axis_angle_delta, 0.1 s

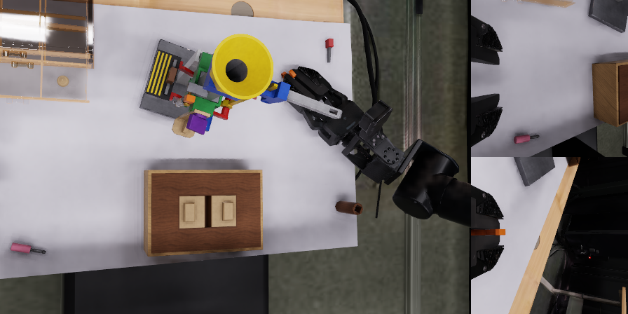R 488 -188 54, 73 57 -38, 62 -79 0, 7. L 301 375 103, -14 -57 -81, -99 14 7, 39. Camera 292 202 876, 4 -30 -95, -1 -95 30

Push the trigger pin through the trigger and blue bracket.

right position: 0.0 0.0 0.0; gripper: 0.0
left position: -2.8 0.5 -1.3; rotation: -0.23 -0.20 -0.95 2.2; gripper: 3.8
